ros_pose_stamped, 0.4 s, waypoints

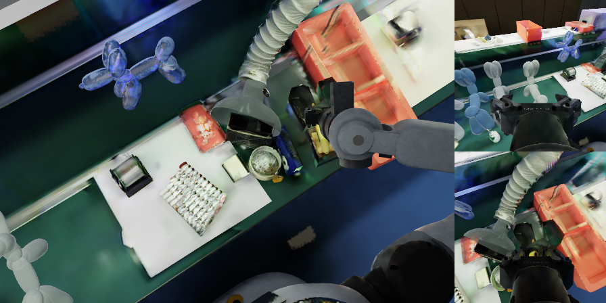R 382 -387 209, 49 -26 -84, -48 -88 -1, 33. L 303 463 297, 75 -30 -59, -38 -93 0, 102. Camera 108 46 1233, 28 -18 -94, -55 -84 0
right_pose: {position: {x: 0.3819, y: -0.3869, z: 0.2091}, orientation: {x: 0.928, y: -0.238, z: 0.279, w: 0.068}}
right_gripper: {position: 0.0327}
left_pose: {position: {x: 0.3033, y: 0.4630, z: 0.2974}, orientation: {x: 0.874, y: -0.171, z: 0.446, w: 0.086}}
left_gripper: {position: 0.1018}

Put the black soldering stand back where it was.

right_pose: {position: {x: 0.3808, y: -0.3835, z: 0.2044}, orientation: {x: 0.930, y: -0.232, z: 0.276, w: 0.067}}
right_gripper: {position: 0.0000}
